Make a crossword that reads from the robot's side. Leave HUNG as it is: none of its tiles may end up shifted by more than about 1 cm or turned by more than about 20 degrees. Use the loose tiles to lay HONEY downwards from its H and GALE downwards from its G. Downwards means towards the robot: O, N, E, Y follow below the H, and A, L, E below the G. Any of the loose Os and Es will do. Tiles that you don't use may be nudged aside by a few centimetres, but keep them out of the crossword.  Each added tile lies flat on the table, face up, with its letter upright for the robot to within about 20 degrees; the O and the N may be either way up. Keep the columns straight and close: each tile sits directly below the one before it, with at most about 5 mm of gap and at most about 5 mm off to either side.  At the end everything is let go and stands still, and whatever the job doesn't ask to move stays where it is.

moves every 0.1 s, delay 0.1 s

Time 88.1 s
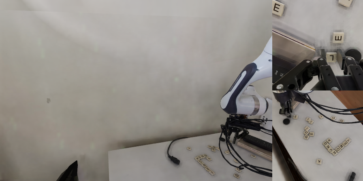C519 R644639416501600500410500543026e634483345

R500500505
R500500503
hold
hold
hold
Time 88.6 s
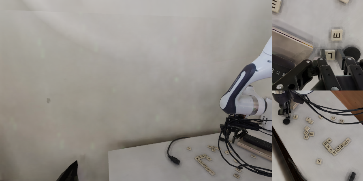C519 R644639417501600501410500543026e634484346

hold
R500499499499501501474
R500499499499501501474
R500499499499500500477
R500499498499500500483
R500499499499500500483
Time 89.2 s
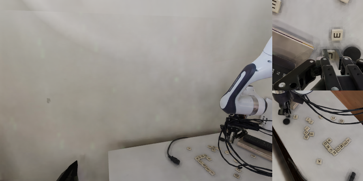C519 R644639417500600501410500543018e634484346

R500499499499500500483
hold
hold
hold
hold
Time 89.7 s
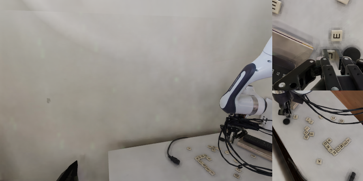C519 R644639417500600500410500543018e634484345

R501497499
R501494499
R500489498
R500485498
R500480497
R501477496
R493480487500494499490
R485484478500488499490
R475489467500485499490
